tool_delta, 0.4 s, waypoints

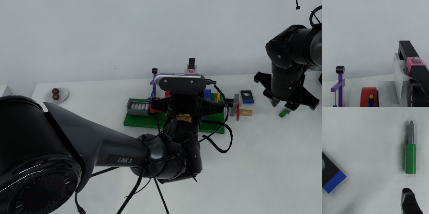R 275 485 461, 27 94 23, 68 -1 -74, 28. L 42 395 447, 14 12 98, 99 0 -14, 14. Camera 547, -4 72 69, 100 5 0

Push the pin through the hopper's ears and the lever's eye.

R506498555501503503501 L500500500500500500486
